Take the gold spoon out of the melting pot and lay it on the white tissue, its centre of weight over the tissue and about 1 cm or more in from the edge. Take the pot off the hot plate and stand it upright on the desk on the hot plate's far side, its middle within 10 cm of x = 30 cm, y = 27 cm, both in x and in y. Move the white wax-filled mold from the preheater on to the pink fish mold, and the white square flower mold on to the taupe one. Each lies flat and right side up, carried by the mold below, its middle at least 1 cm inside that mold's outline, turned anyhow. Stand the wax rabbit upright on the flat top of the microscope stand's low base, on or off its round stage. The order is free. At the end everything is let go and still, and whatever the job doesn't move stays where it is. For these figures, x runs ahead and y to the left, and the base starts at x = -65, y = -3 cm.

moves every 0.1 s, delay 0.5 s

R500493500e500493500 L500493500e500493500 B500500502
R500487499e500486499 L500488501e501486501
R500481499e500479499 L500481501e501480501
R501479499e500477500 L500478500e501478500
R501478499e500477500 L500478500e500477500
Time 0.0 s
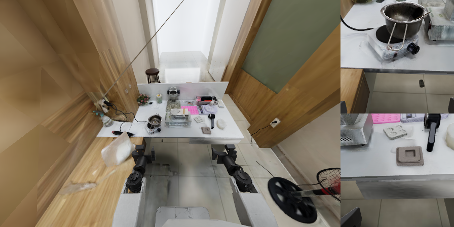C544 R575656324498538593600503501089e570643166 L454652325499535594600500501089e461643166 E500544

R500478500e500477500 L501479501e500477501
R500478500e500477500 L500478501e501477501
R501478499e500477500 L500477500e501477501
R501478499e500477499 L500478500e501477500
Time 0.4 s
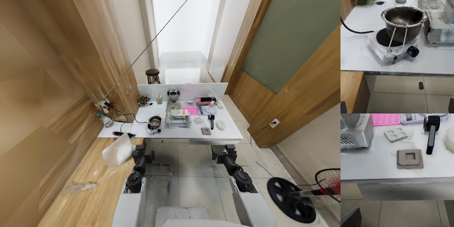C544 R576651324498538592600503501089e570639165 L455646324499535594600500501089e461639165 E500544

R500478499e500477500 L500479501e500477501
R500478500e500477500 L500478501e500477501
R500478499e500477500 L501478500e501477500
R500478499e500477500 L501478500e501477500
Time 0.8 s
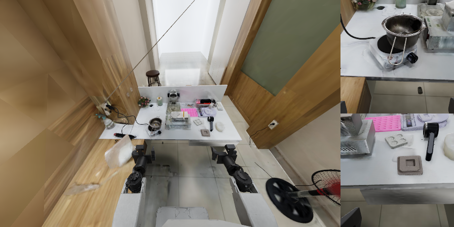C545 R572653320498538592600503501089e567641162 L451648321499535594600500501089e458641161 E500544

R501478499e500477499 L500478500e501477501
R501478500e500477500 L500478501e500477501
R500478500e500477500 L500478501e500477501
R500478499e500477499 L500478501e500477501
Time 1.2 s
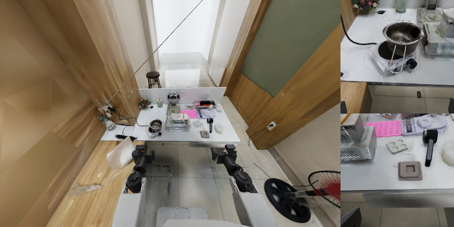C545 R575655323498538592600503500089e569643164 L454651324499535594600500501089e460643164 E500544

R500478499e499477499 L500478500e501477500
R500478499e499477499 L501478500e501477500
R500478500e500477500 L500477500e501477500
R501478500e500477500 L500477501e500477501
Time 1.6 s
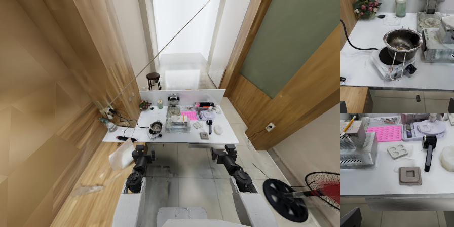C544 R576653326497538592600503502089e573641167 L455648325498535594600500502089e464641166 E500544

R501478499e500477499 L500478501e500477501
R500478499e500477499 L500478500e500477500
R500478499e500477499 L500478500e501477500
R500478499e500477500 L500478500e501477500
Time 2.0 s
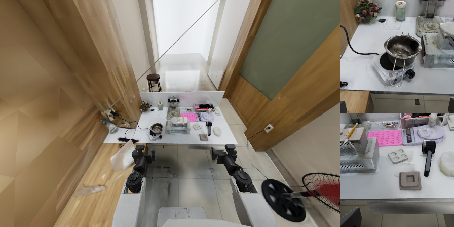C544 R572653322499538593600503499089e565641164 L451648324500535594600500500089e456641165 E500544

R500478499e500477500 L500477500e501477500
R500478500e500477500 L501477500e500477500
R501478500e500477500 L500478500e500477500
R500481500e500480500 L500481501e500480501
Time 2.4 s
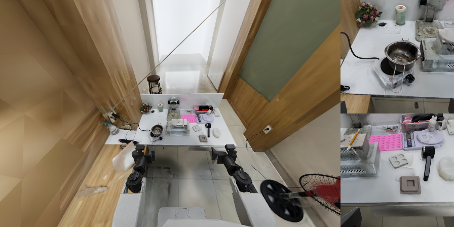C544 R574653326498538592600503500089e568641167 L453649326499535594600500501089e459641167 E500544

R500488499e500487499 L500488501e501487501
R500494499e500493500 L500494500e501493500
R500498500e500497500 L501497500e500497500
Re500498500 Le500498500
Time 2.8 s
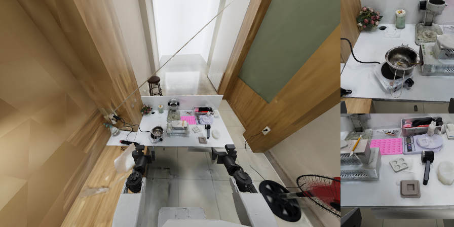C545 R578654326498538592600503500089e572643167 L457650327499535594600500501089e463643168 E500544

Re500498500 Le501499500
hold
hold
hold
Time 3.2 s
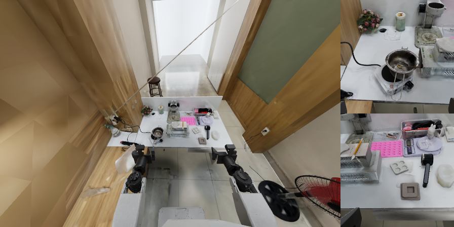C545 R576655326498538592600503501089e571643168 L455651326499535594600500502089e462643167 E500544

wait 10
B505499500
B510499500
B515499500
B519499500
B520498500
B520498500
B520498500
B520498500
B520498500
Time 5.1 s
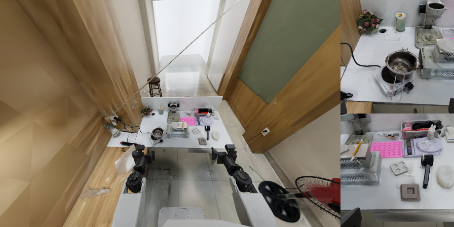C545 R576655327498538592600503501089e571643168 L455651327499535594600500502089e462643168 E500544

B520497500
B520497500
B520497500
B520498500
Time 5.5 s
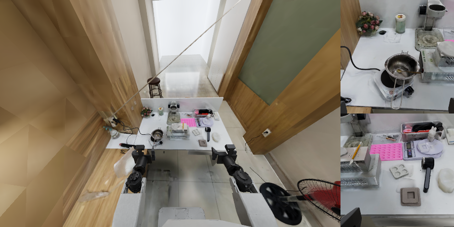C544 R571655325499538593600503500089e564643167 L450650327500535594600500500089e455643167 E500544

B520498500
B520498500
B519497500
B519497500
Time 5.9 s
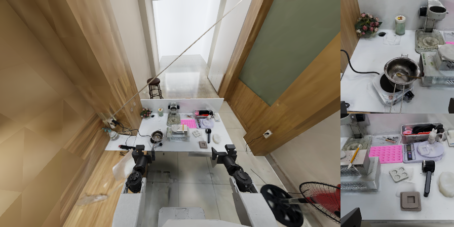C544 R574655328498538592600503501089e568643169 L453650328499535594600500501089e459643169 E500544

B519497500
B520498500
B520498500
B520498500
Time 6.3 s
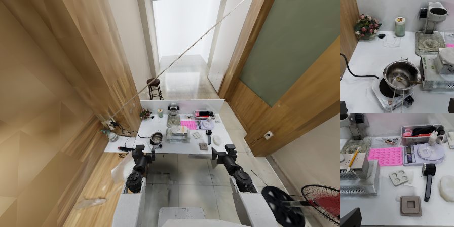C544 R574656327499538592600503500089e567644168 L453652328500535594600500501089e458644168 E500544

B520498500
B520497500
B520497500
B520497500
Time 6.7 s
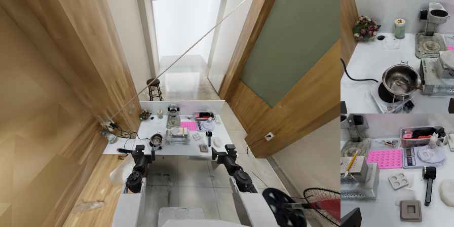C544 R575655330498538592600503501089e569643171 L453650330499535594600500501089e460643171 E500544

B520497500
B520498500
B520498500
B520498500
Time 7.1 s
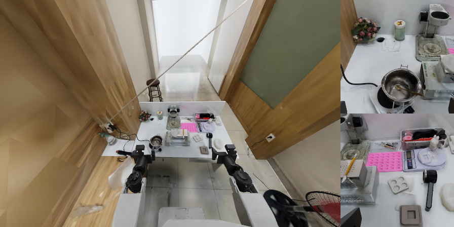C544 R577659326499538593600503500089e570647167 L456654327500535594600500500089e461647168 E500544

B520498500
B520497500
B520497500
B520497500
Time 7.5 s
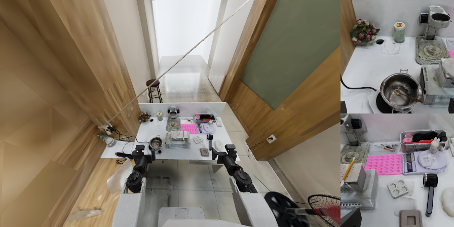C544 R574655326500538593600503499089e566643168 L453651329501535594600500499089e457643170 E500544

B520498500
B520498500
B520498500
B520497500
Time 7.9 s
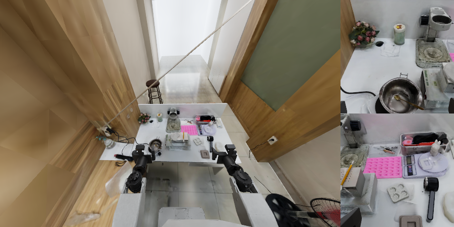C544 R579654326499538593600503500089e572642168 L458649328500535594600500500089e463642168 E500544

B520497500
B520497500
B520498500
B520498500
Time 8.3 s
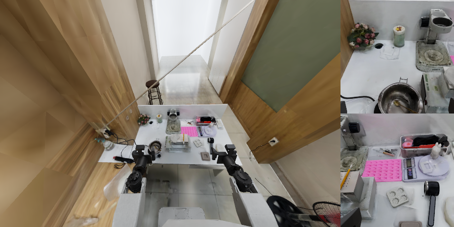C545 R575660330499538593600503500089e568648171 L453655331500535594600500500089e459648172 E500544

B519498500
B519498500
B519497500
B520497500
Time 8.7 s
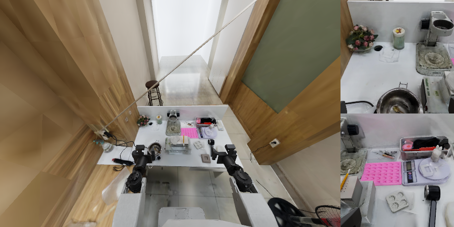C544 R575656327498538592600503500089e569644168 L454652327499535594600500501089e460644168 E500544

B520497500
B520497500
B520498500
B520498500
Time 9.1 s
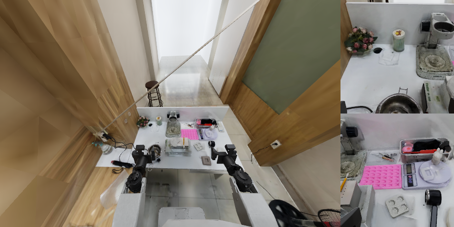C545 R573652324498538592600503500089e567640165 L451648325499535594600500501089e458640166 E500544

B520498500
B520498500
B520497500
B520497500
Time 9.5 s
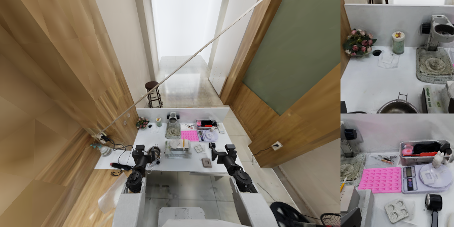C544 R575655325499538592600503500089e568643167 L454651326500535594600500501089e459643167 E500544

B520497500
B520498500
B520498500
B520498500
